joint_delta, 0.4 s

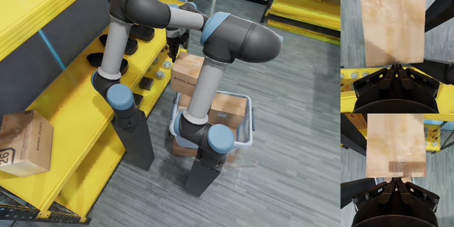R joints -185 -65 98 56 74 83, 427 -86 178, 4 27 -96, 100 2 5, 1. L joints -202 -60 91 65 103 -114, 421 161 181, -19 -16 -97, -98 -3 19, 1. Camera -393 -201 1076, 45 21 -87, 43 -90 0

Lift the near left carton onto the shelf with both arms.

R687570281579528784499 L672598266686466767499
